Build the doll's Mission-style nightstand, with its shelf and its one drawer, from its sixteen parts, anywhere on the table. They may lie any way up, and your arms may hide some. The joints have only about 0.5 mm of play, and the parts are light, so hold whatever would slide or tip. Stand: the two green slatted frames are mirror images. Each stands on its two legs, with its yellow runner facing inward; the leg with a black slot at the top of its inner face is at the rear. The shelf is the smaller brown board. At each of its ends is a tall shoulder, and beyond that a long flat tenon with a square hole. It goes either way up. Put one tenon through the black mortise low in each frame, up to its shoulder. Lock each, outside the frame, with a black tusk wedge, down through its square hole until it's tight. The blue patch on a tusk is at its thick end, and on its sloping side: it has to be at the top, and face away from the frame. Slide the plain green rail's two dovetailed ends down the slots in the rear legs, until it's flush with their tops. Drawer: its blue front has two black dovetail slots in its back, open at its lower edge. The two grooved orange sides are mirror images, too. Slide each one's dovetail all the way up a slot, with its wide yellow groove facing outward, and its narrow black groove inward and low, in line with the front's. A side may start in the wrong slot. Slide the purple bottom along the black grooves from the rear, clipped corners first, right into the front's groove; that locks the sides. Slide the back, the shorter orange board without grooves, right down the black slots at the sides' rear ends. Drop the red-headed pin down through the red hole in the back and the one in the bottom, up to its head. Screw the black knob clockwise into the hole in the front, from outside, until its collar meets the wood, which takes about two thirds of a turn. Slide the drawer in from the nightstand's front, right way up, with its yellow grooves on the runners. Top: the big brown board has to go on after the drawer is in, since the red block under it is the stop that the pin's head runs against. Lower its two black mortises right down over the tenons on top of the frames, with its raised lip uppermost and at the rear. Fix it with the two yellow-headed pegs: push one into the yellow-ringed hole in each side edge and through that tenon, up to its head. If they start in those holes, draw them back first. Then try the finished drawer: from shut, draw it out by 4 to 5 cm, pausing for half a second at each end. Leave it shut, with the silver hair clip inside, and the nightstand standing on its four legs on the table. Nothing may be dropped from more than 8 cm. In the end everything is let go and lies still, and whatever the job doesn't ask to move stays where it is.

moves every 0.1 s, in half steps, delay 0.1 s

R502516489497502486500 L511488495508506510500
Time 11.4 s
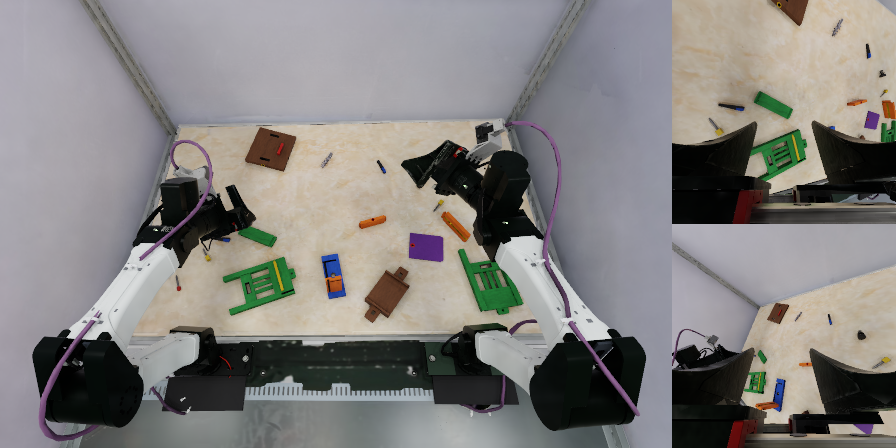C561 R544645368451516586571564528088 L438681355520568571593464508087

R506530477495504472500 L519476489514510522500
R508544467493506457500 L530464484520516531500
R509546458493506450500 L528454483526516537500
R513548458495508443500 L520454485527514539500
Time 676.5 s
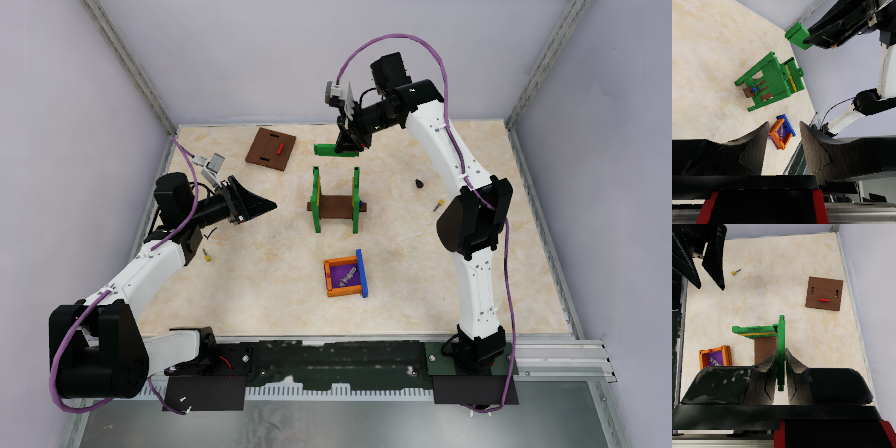C561 R498657387416554507510502600010 L462664357581520555548424457048

R501522484503488509491 L522488539557520512500
R499504490509490511491 L522492539557520512500
R503490492509492511491 L522496536557520512500
R506488492506496506491 L523496534555518511500
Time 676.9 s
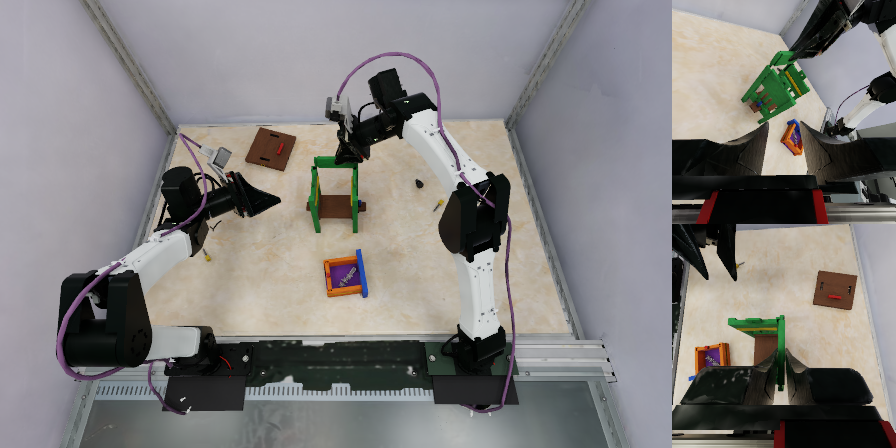C561 R498663386415552505506502600010 L464666363585514551547437439048

R506488492502496504491 L524496533557518512500
R508486488 L522498532557518512500
R511486488 L523502530557518512500
R511486488 L522506529555516511500
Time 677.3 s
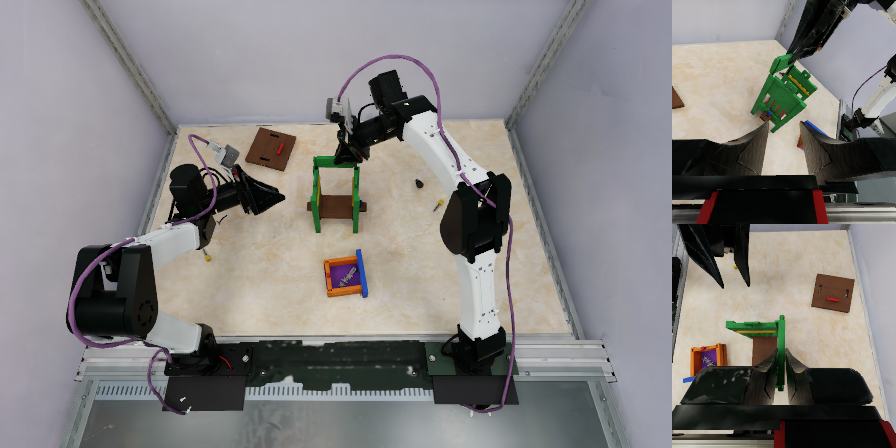C561 R497664386414551505506501600010 L466669368588508547545454423048

R511486488 L524512526555516511500
R508486488 L523514523555516511500
R504488486 L524518521555516511500
R502488487 L521518519554514510500
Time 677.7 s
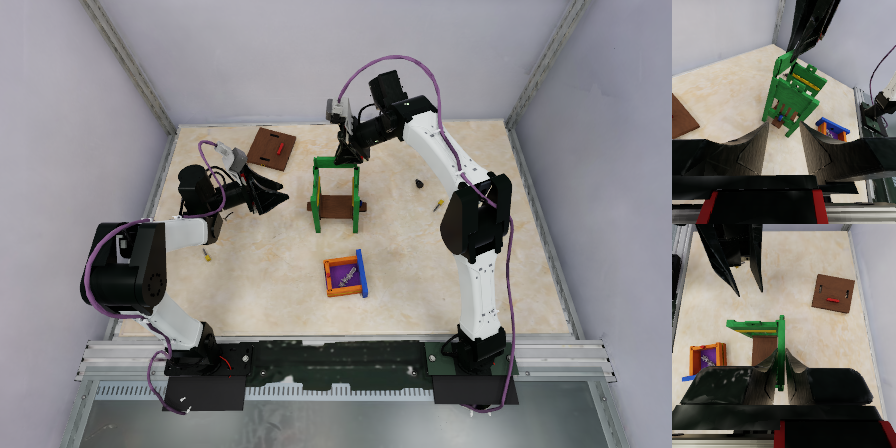C561 R498664386414552504505500600010 L467673372591504542541471414048

R501488491 L518510512544510506500
R498488496 L517508507535508505500
R497488501 L517504504529506503500
R498488503 L515506503525506502500
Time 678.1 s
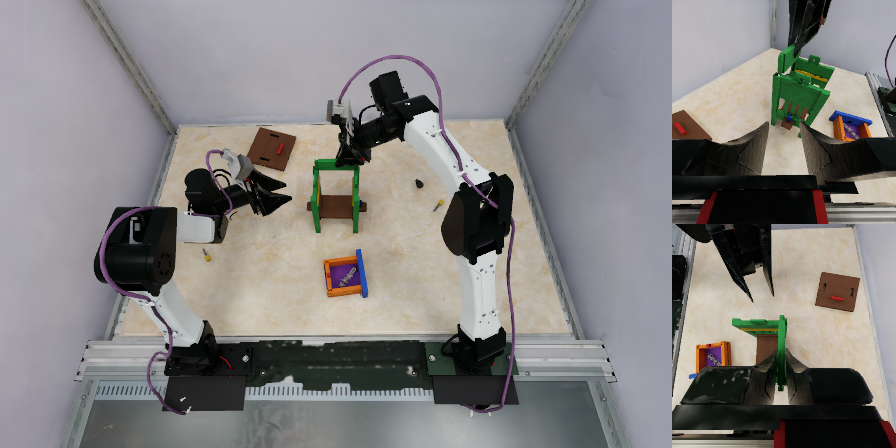C561 R498663384415552502504502600010 L469677374593500537537489408048

R498490503 L515512503521504502500
R498490503 L513512502516504501500
R498492506 L514512500516504501500
R498494506 L514512500514504500500
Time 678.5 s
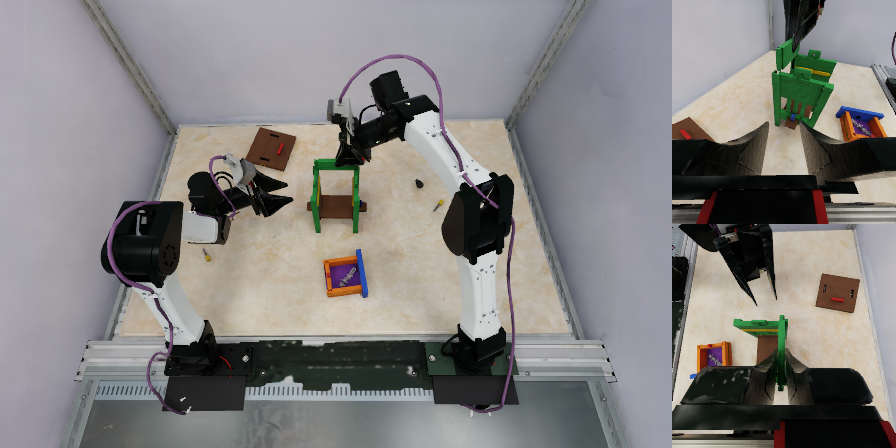C561 R498663384414551502504502600010 L469680375593498536535496407048

R498496506 L514508500512502501500
R498496506 L513504499509502501500
R498496506 L511498498507500500500
R498496506 L511496498
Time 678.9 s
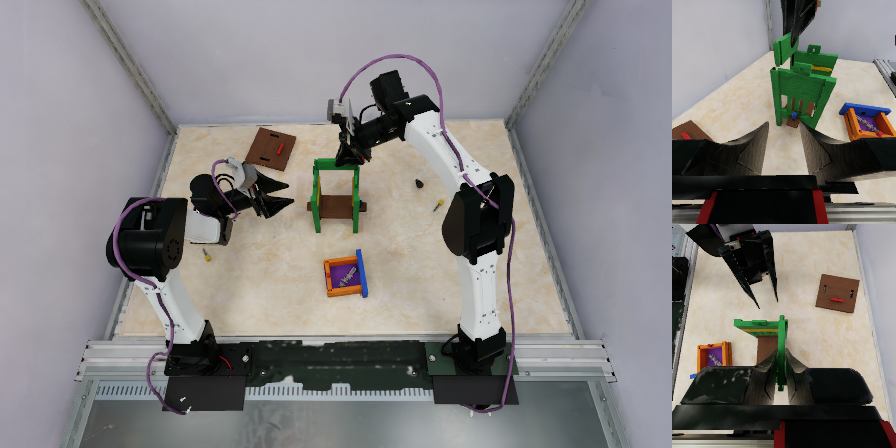C561 R498663384414551502504502600010 L469681375594498534534500406048

R498496506 L511498498
R499498504 L512498496
L509500497
L504502498
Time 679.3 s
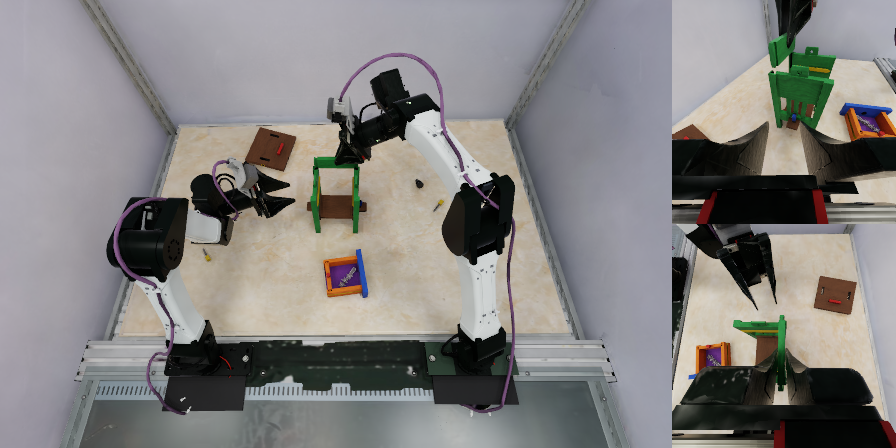C561 R498662384414551503504501600010 L471680375594497533533502406048

R500504500 L500504500
L497506501
R500504500 L497508501
R500504500 L498508499
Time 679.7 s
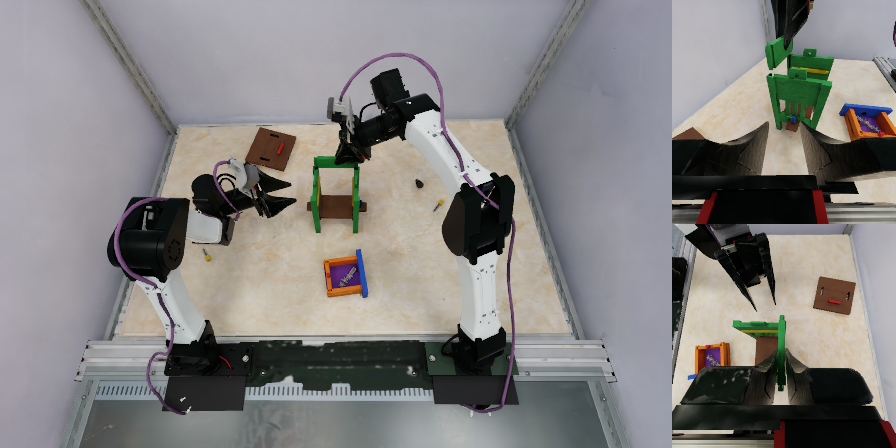C561 R498662384414551503504500600010 L471680375594496533533503406048

R500504500 L498508499
R498504499 L498506499
L499506497
R500504500 L499504497
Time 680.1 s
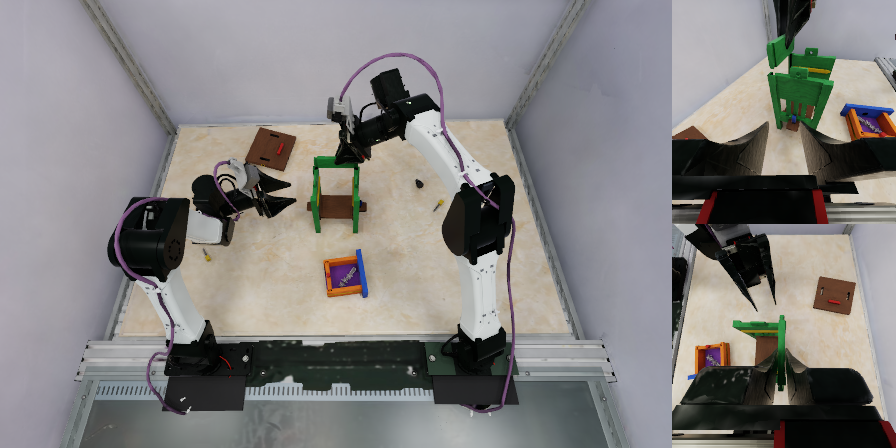C561 R498662384414551503504500600010 L471680375594496534534503406048

R500504500 L499504497
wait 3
R500508500
R497512501
R497512501
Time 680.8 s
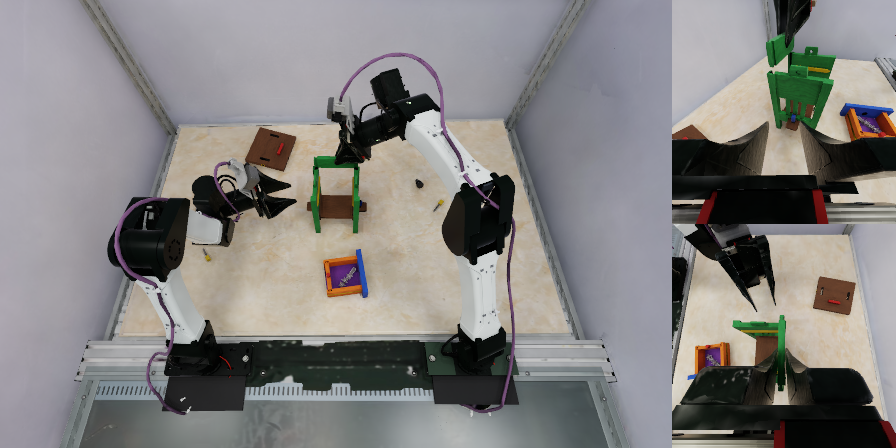C561 R498661385414550503504500600010 L471681375594497534534502406048

R498512499
R501514498
R502514497
R502514497
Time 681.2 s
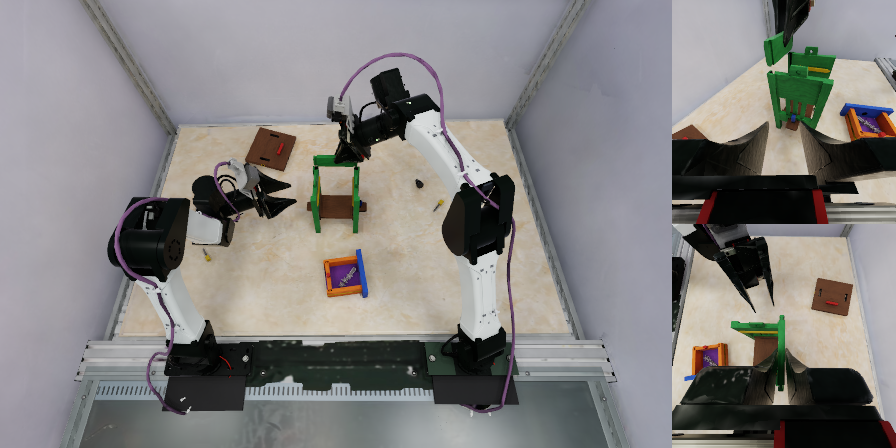C561 R498662385414550504504499600010 L471681375594497534534502406048

R502510497
R501506498
hold
hold
